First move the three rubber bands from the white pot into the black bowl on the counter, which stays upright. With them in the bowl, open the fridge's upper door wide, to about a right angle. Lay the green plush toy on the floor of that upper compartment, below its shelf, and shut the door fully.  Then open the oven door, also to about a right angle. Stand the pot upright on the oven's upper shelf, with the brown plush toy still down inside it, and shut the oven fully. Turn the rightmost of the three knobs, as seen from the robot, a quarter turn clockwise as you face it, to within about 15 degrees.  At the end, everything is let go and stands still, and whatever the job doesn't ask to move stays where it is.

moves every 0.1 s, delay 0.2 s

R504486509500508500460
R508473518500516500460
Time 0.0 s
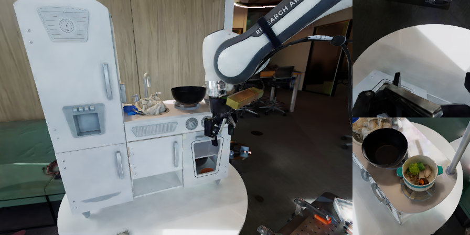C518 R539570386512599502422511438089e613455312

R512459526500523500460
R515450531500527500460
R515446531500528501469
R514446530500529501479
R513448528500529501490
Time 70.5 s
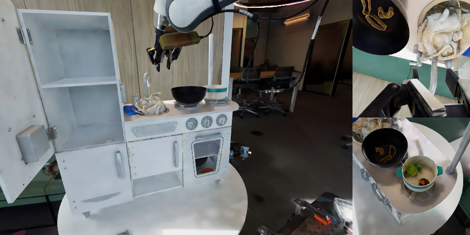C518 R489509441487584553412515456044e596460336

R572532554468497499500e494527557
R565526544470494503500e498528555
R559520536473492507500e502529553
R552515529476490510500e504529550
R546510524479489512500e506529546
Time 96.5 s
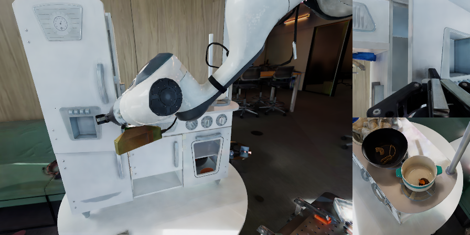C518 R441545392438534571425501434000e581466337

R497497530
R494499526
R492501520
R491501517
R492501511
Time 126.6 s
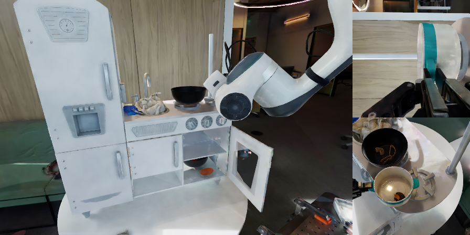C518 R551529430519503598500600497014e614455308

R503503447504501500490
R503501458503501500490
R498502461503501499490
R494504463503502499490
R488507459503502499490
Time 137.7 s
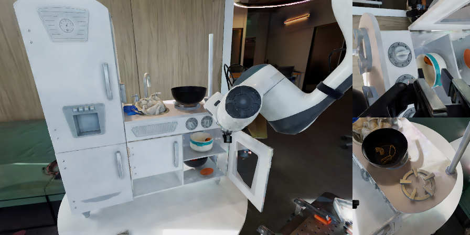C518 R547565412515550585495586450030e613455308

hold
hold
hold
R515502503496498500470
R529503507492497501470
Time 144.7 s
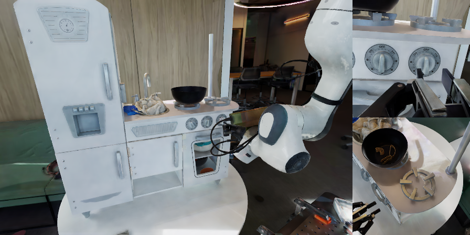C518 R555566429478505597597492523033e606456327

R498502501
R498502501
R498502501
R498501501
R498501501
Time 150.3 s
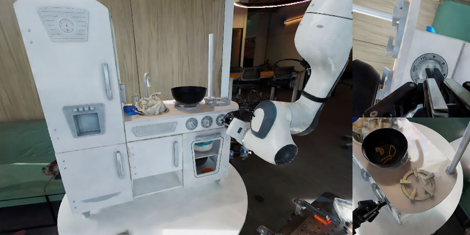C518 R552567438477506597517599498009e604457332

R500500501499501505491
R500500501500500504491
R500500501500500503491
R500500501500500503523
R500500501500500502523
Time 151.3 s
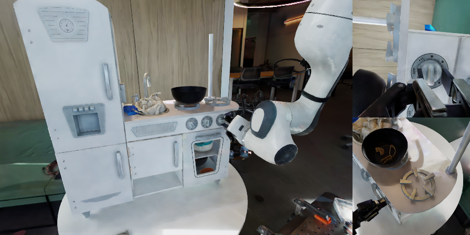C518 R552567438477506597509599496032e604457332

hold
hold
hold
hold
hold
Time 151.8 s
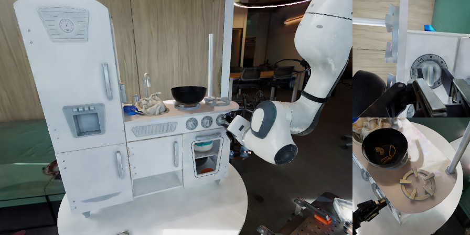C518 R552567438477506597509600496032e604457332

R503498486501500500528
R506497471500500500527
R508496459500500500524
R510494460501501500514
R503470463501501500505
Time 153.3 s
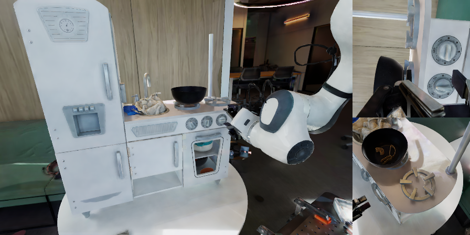C518 R550556423477506597508600496060e615455314

R503498500
R502500501
R501501502
R500501502
R499501502
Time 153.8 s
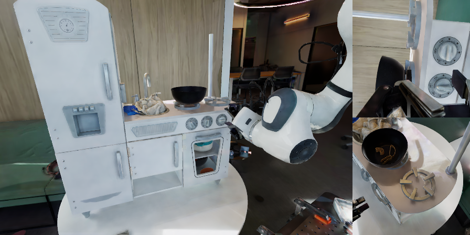C518 R551555423477505597509600497060e616455312

R499501501
R498501501
R498501501
R498501501
R499501501
R499501501
R499501501
R499501501
R499501501
R499501501
R499501501
R499501501
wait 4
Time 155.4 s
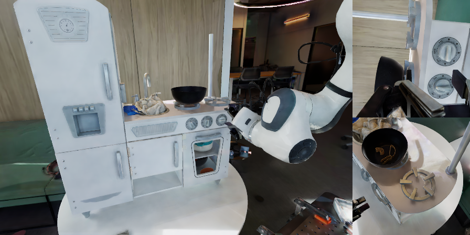C518 R550556423477506597509599496060e616455312

done
